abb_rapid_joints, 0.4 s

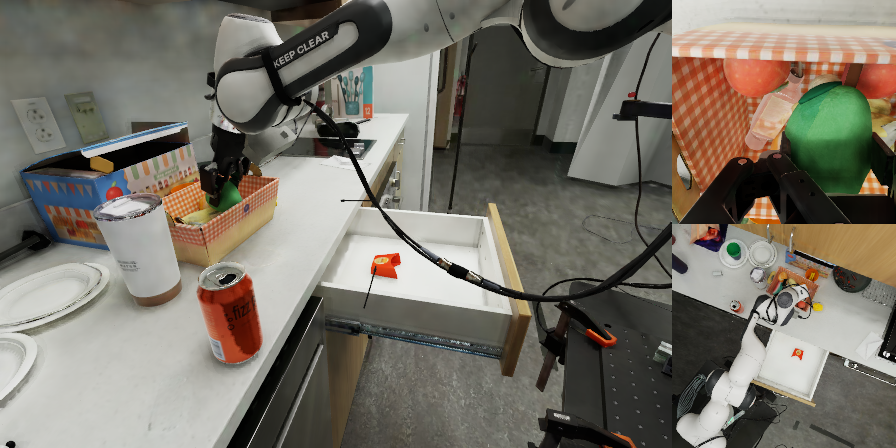R joints 1 52 7 -62 -7 136 -4, 863 85 279, 37 5 -93, -20 98 -3, 59. Camera 294 497 543, 50 -73 -46, -84 -55 -4
MoveAbsJ [1.0,52.2,7.2,-61.7,-6.7,136.4,-3.8], vmax, fine, tool0;
g_MoveTo 59.0;

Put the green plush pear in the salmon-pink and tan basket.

MoveAbsJ [1.0,52.2,7.1,-63.8,-6.9,138.1,-3.6], vmax, fine, tool0;
g_MoveTo 18.9;
